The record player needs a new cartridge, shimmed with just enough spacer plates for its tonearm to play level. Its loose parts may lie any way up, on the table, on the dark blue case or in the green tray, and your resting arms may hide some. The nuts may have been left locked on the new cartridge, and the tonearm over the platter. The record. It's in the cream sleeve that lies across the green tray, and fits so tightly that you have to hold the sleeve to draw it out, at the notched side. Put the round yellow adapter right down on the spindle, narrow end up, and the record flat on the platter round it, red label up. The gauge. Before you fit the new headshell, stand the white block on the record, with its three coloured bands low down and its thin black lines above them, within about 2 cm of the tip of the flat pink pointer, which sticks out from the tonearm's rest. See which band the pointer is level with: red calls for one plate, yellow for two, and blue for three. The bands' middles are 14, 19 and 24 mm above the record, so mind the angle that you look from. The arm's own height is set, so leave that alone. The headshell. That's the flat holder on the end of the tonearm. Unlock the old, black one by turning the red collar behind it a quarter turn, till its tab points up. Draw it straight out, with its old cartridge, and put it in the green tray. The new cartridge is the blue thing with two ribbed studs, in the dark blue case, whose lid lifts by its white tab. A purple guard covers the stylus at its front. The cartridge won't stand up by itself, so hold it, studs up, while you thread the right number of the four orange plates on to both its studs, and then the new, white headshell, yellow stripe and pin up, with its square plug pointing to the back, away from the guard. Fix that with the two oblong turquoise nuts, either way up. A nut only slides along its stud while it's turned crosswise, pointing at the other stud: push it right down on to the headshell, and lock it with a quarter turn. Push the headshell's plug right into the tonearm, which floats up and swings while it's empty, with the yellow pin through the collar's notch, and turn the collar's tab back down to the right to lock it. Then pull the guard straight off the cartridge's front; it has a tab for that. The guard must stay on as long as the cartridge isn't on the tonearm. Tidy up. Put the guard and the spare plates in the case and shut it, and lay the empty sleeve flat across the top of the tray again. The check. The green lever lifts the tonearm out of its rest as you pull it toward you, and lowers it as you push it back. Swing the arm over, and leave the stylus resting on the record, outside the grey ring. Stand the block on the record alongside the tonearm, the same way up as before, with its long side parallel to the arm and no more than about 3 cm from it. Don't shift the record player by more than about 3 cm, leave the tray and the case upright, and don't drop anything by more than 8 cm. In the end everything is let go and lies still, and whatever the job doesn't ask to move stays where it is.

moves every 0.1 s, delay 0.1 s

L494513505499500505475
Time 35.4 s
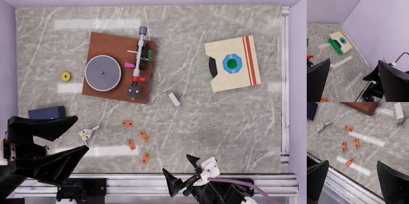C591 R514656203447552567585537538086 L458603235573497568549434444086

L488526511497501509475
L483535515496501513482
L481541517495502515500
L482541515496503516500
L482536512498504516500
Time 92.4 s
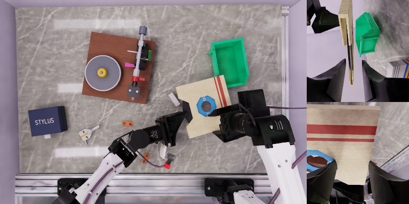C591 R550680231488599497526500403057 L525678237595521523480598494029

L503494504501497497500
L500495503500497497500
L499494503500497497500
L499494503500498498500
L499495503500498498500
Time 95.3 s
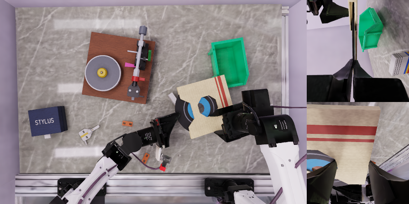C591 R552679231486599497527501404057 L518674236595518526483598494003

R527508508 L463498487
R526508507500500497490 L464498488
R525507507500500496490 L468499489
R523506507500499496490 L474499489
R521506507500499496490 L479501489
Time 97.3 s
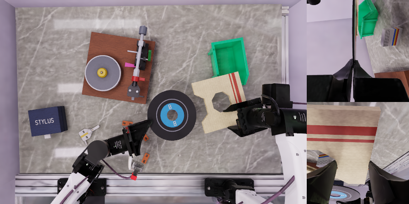C591 R565683235488599497525500403057 L496671231595519526483598493003

hold
L500498500
L500497501
L500497501
L500498501
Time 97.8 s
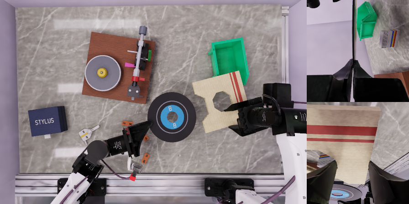C591 R565683235488599497526500403057 L495672230595519524483598493003

L501498501
hold
hold
hold
hold
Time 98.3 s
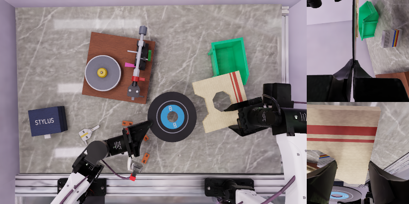C591 R565683235488599497526500403057 L496671230595518525483598494003

hold
R510499489500503499490
R521500478500505497490
R531500468501508495490
R526500471501506495490
R525506472502505494490
R524514473501504494490
R528524466499506494490
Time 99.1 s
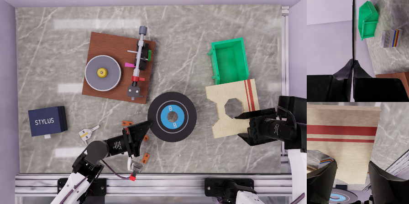C591 R575683226493600500516501401057 L496671230595518525483598494003

R525518474500505495490
R525517477502504494490
R525519478503504494490
R529524472502505494490
R524520476501504495490
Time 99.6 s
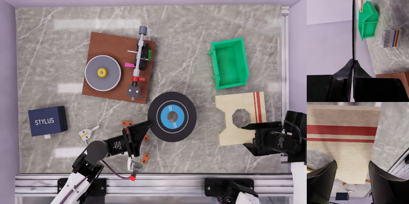C591 R583689217497600500508500400057 L496671230595518525483598494003

R521525481501503495490
R517530486502501495490
R516535484501501495490
R516531486501502495490
R512527493502500495490
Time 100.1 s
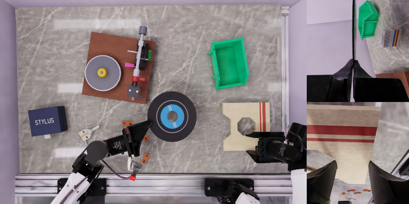C591 R591699208500600498500498400057 L495671230595518525483598494003

R508523499503499496490
R505522500502499497490
R503520499
R502520497
R502519495
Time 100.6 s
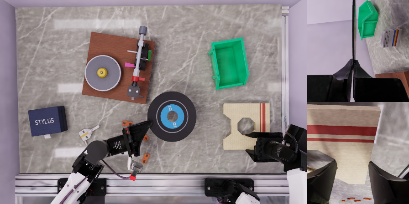C591 R593705209503600501501501400057 L495671230595518525483598494003

R501519495
R501516495
R500515494
R500515494
R500514493
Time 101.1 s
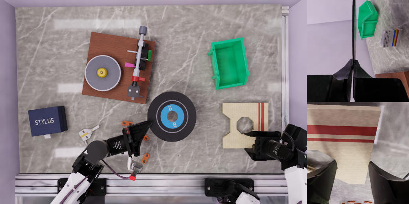C591 R593707209503600502500502400057 L495671230595518525483598494003

R500512493
R500510493
R499509493
R499509492
R499509492
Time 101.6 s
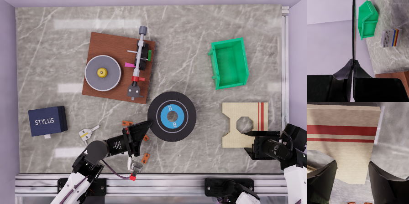C591 R593709209503600502500502400057 L495671230595518525483598494003

R499508492
R500505496
R501502499
R500501498
R500501498
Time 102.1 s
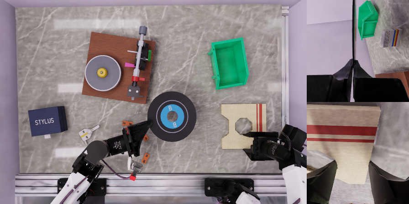C591 R593710208503600501501501400057 L495671230595518525483598494003

R500501498
R500501498
R500501498
R500500498
R499500498
hold
R500500499500500500514 L497488502494495499498
R500500499500500500514 L494476503487490497498
R500485499500500500513 L492465506483486495498
R500469502 L491456506481483493498
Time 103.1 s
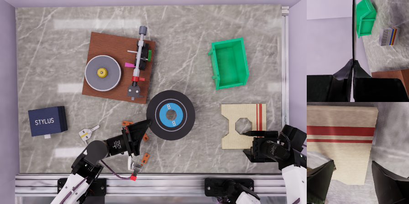C591 R593711207504600500501500400069 L494669231594519529484598487003

R500469504 L491462506479482493498
R501472508504500500500 L490474506475481494498
R500482506504500500500 L488482506474481494498
R499488503 L488483506474480493498
R500489505503500500500 L487481506476480491498
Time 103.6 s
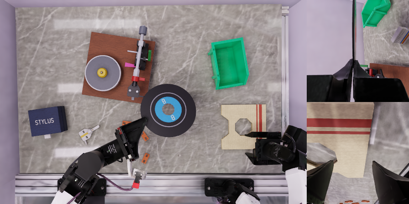C591 R593706206503600498501498400069 L491653235588519544500592461003

R500489507504500500500 L488478505478480489498
R501490508504499500500 L487478506479479488498
R501491508504499500500 L487478506480479487498
R499495505 L487478506481479486498
R498499502 L487478505482479485498
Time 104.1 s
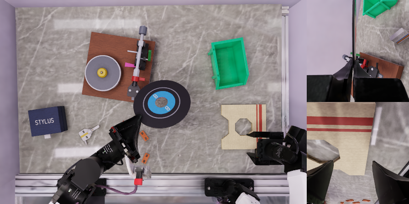C591 R594703207505600500501500400069 L488647238579523557519580442003

R497500501 L487480505484479484498
R498501501 L488481505485479483498
L488483506486479482498
L488483506486479481498
L488484507487479480498
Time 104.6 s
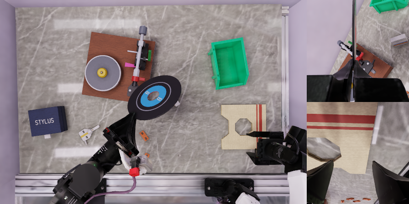C591 R593703208503600501501501400069 L484643240567524570546561435003

L489487507488479480498
L489490508489479480498
L490493508489479479498
L490494508490479479498
L490494508491479478498
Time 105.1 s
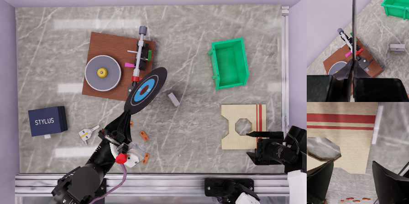C591 R593703208503600501501501400069 L480641243554523581571539442003

L490493508492479477498
L490493509493479476498
L491492509495479476498
L491491509496479475498
L491490510497479474498
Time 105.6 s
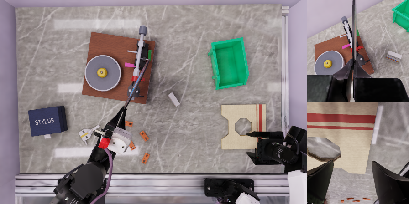C591 R593703208503600501501501400069 L476643245538524589590514458003

L491490510499479474498
L491490510500479473498
L490491510501479473498
L490493509501479473498
L490496509501480474498
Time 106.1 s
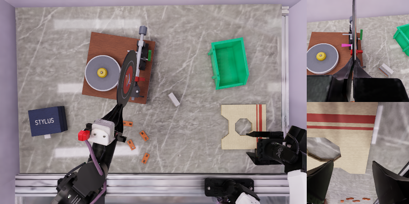C591 R593703208503600501501501400069 L473642249521520596597484482003

L490499508501480474498
L490501508502480474498
L489503507503480474498
L489505507503480474498
L488506507504480475498
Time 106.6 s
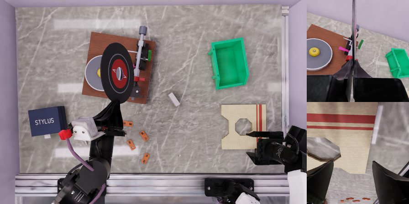C591 R593703208503600501501501400069 L470641252506517598591459501003

L488505507504480475498
L488505506505480475498
L488505505506480474498
L487507504507481475498
L487508504508481475498
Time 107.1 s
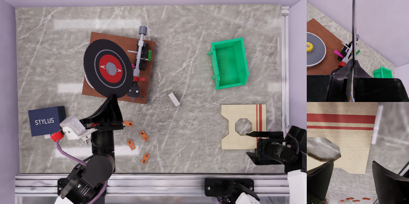C591 R593703208503600501501501400069 L466642255488514598571432518003

L486510504509481475498
L487511504509481475498
L487515504510481476498
L486517503511481476498
L486522503512481477498
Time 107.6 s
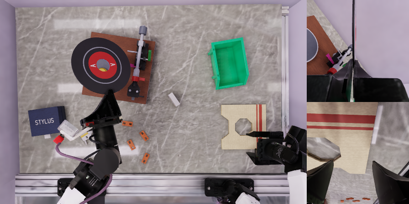C591 R593703208503600501501501400069 L463645258473511596547415523003

L486525502513481477498
L486529501514482477498
L485533501515482477498
L485538499515483478498
L486541499515484479498
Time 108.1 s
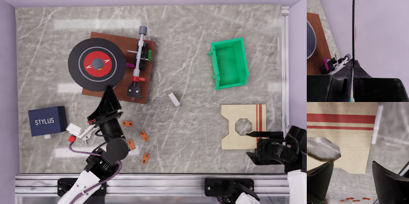C591 R593703208503600501501501400069 L460656261457508590520404518003

L487537497513487483498
L489537496511489487498
L490535494509492490498
L491534494508493492498
L491532493506494494498
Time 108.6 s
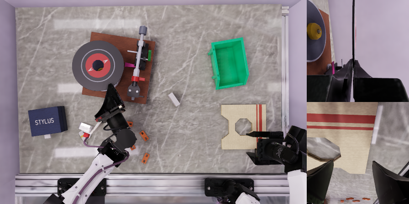C591 R593703208503600501501501400069 L458671263448506585502400508003

L492521492504495496498
L493516492503496498498
L493514491502497499498
L494518491
L494521491499498502498
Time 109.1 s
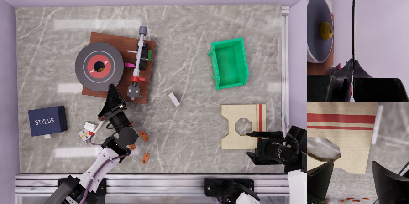C591 R593703208503600501501501400069 L458678263446504584496400502003

L494518491499498502498
L494516491499498502498
L494516491498498503498
L494516491498498503498
L494515491497498503498
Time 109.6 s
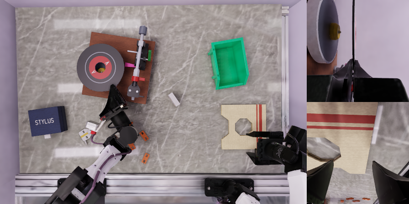C591 R593703208503600501501501400069 L458682263445504584495400501003

L494512491497498504498
L494509491497498504498
L494509491497499504498
L494510491496499504498
L495510491496499504498
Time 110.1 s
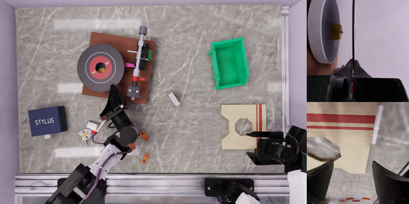C591 R593703208503600501501501400069 L457683263445504584494400500003

L496509492496499504498
L498505495497499503498
L499503497498499503498
L499502499
hold
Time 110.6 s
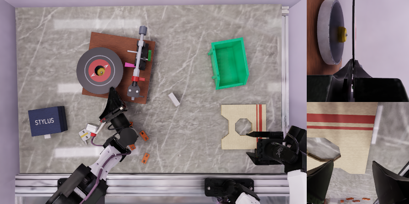C591 R593703208503600501501501400069 L456686261444504583497400503003

hold
hold
hold
L501502500
L501504500
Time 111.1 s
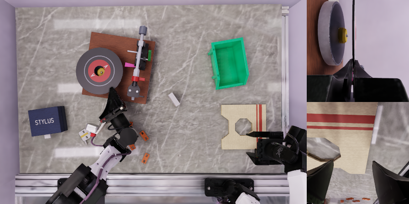C591 R593703208503600501501501400069 L456686261444504583499400504003

L501505500
L501504500
L501504499501500498498
L501503499
L501504499
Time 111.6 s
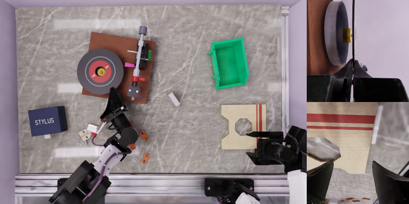C591 R593703208503600501501501400069 L456688261444504583499400505003

L501506499
L501506500
L501505500502500497498
L500503500502500496498
L500502500503500496498
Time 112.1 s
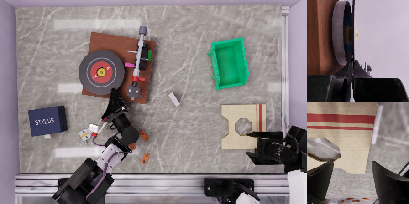C591 R593703208503600501501501400069 L456692260444505583500400506003

L500503500502500496498
L500506500502500497498
L500506501
L500507501
L500504501
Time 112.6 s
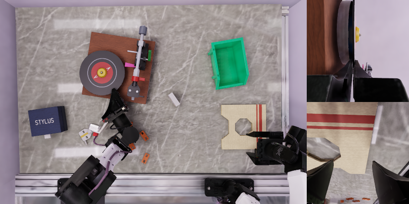C591 R593703208503600501501501400069 L456693260444505583498400505003

L500503501
L500503501
L500502501
L500502501
L500502501
L500502501
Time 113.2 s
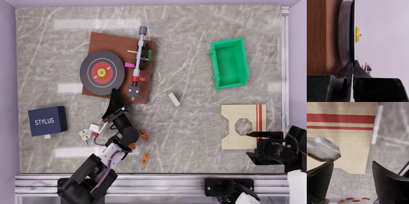C591 R593703208503600501501501400069 L456693260444505583497400504003

L500502501
L500502501
L500502501
L500502501
L500502501
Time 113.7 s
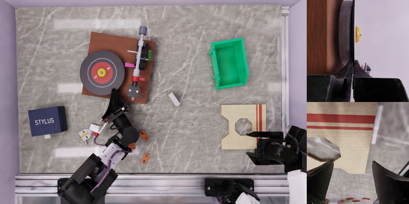C591 R593703208503600501501501400069 L456693260444505583496400503003

L500502501
R490497509505494498460 L500502501499500501514
R479494519509488496460 L500502501499500501513
R470491528514482495467 L502501498499500501511
R467487535518480494494 L505495495
R469485538520481494500 L507494491
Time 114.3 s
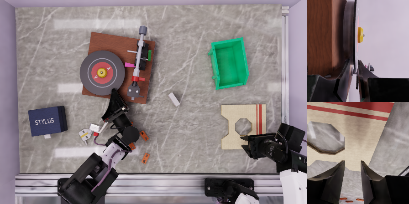C591 R586703211505600506516506401028 L456695260444506583498400506014

R469485538521482494500 L509493488
R469485539521482494500 L511493487
R469485539521482494500 L510491487
R470483541522482494500 L509490486
R469483542522481494500 L508489486503500498500
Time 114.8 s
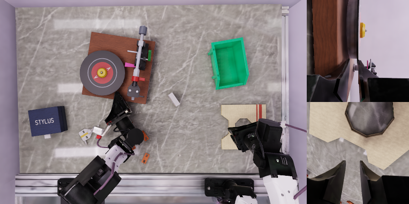C591 R573700222506596527542522412026 L459696257444506583499400507014

R469482542523481494500 L504479488503499497500
R468481543523480494500 L499470491503499497500
R468480543523479494500 L490463489500503502500
R467480544523479493500 L483462486497508507500
R466480545523478493500 L479472482492513514500
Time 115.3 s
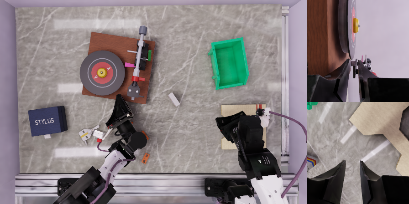C591 R561696233503588547564535431026 L460691253446506584500400507014

R465478546524478493500 L481476484490517516500
R464475548525478494500 L483477487491519516500
R463471550526478495500 L486478487490521516500
R461469551526477495500 L488481487490522517500
R460466552527477495500 L489484486489523518500
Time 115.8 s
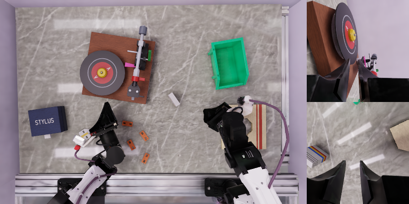C591 R549696242495579560582538457026 L450685247459510591521404520014

R458461554528476496500 L489489484487523520500
R456459553529476497500 L489495483485523522500
R454459552529475498500 L489499481484524523500
R452458551528474498500 L489504480483524524500
R450458549528473498500 L489509478482525525500
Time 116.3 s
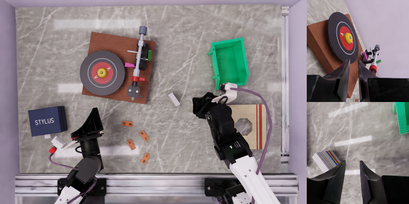C591 R536694256482567572593536491026 L441675242477514596544413524014

R450456549529473498500 L491512478481525525500
R449455547529473499500 L492510478481526525500
R449455546529472499500 L494504480482526524500
R449454545529472499500 L495494481484527522500
R449454544529472499500 L495489481486527521500
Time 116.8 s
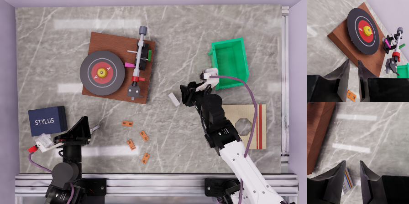C591 R525691268466555576593529520026 L433678235489531594567432530014

R448454541529472498500 L495489481487528521500
R447454540528472498500 L495488480488528520500
R447454538528471498500 L495487481489528520500
R448454537528471499500 L493484481490528520500
R449458537526473499500 L494483483492527519500
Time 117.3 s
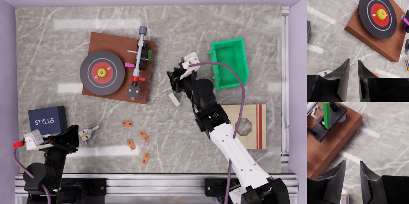C591 R511686281448543574585517550026 L426675228501550587586455525014

R448462535525475499500 L493484485493526518500
R454465530521479500500 L497486488495523515500
R465469518517485502500 L494485488495523515500
R477470508513489503500 L491483488495524516500
R485471504511493503500 L488480489495524517500
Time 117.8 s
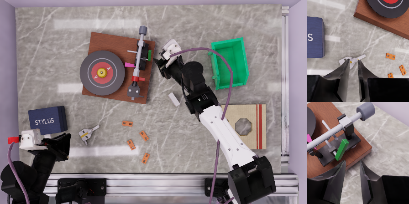C591 R498684291434535567572504569026 L420673221509566575597476509014

R487470504510494504500 L488481490496523516500
R487470505510495504500 L492484491498521515500
R487470505510495505500 L497488495500516510500
R488472505509495505500 L497487497502514509500
R491477504507497504500 L497486500503512507500
